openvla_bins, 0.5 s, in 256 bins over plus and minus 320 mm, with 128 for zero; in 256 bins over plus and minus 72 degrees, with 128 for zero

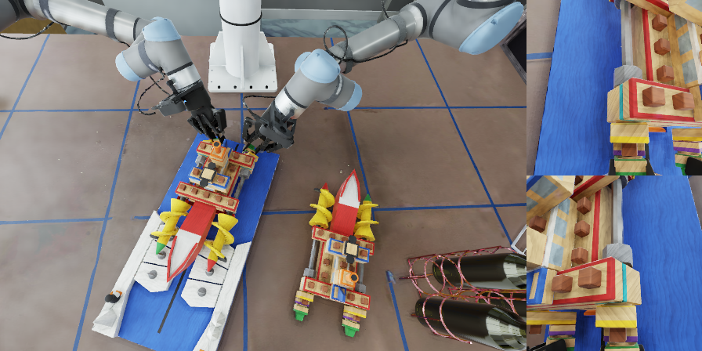R -137 -108 732, 37 77 52, -82 0 57, 32. L -38 -78 723, -55 52 65, -83 -45 -34, 31. Camera 705, 5 -42 -91

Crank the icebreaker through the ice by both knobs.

128 125 113 128 128 128 1 128 125 113 128 128 128 0
